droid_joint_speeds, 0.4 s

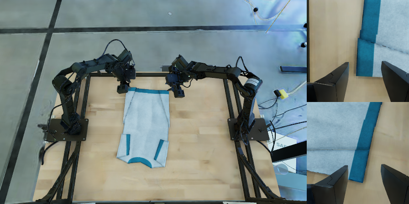R joints -37 112 74 -23 -18 -46, 243 -63 79, 4 56 -83, 97 17 16, 38. L joints 50 109 74 -44 15 49, 267 174 62, -2 -31 -95, -100 1 2, 37. Camera -298 38 1049, 41 -1 -91, -1 -100 1

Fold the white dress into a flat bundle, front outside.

[-0.02, 0.13, 0.05, 0.15, -0.13, 0.54, 0.52, 0.00, 0.00, 0.00, 0.00, 0.00, 0.00, 0.53]
